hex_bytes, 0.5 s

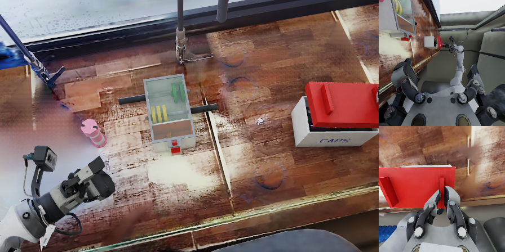R 463 710 365, -7 96 26, 100 7 1, 8. L -161 647 174, 79 8 60, 9 -100 2, 120. Camera 898, 0 92 38, 100 0 0

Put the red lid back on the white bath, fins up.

7E482B8967F38117F3FFF80080080080080080000F
